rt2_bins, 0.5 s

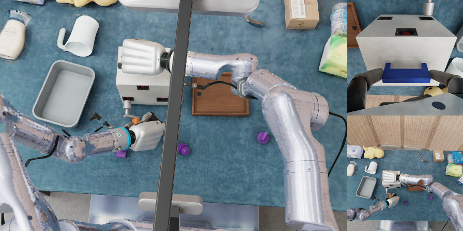R 460 112 191, 31 2 -95, -7 100 0, 68, tips 1 89 127, -10 147 141, -17 88 82, -34 80 76, -54 84 76. L 335 128 40, 50 43 -75, 5 -88 -47, 19, tips -10 101 118, 7 118 145, 12 80 78, 30 77 73, 48 81 67. Camera 2 -10 1221, 30 3 -95, 9 -100 0

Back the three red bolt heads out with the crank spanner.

0 128 128 128 128 128 128 194 128 128 128 128 128 128 128 128 128 128 128 128 128 128 128 135 128 129 130 132 128 255 128 128 128 128 128 128 128 128 128 128 128 128 128 128 128
